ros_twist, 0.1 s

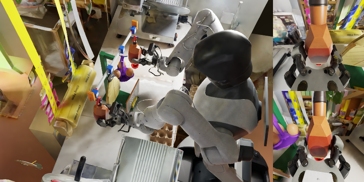R 510 -282 186, 99 -1 14, -1 -100 1, 84. L 569 149 184, 100 4 -6, 4 -100 0, 84. Camera 239 700 1335, 14 -53 -84, -97 -26 1

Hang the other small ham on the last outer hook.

right_twist: {linear: {x: 0.012, y: 0.002, z: -0.013}, angular: {x: 0.00, y: 0.00, z: 0.00}}
right_gripper: {position: 0.055}
left_twist: {linear: {x: 0.014, y: -0.001, z: -0.009}, angular: {x: 0.00, y: 0.00, z: 0.00}}
left_gripper: {position: 0.055}
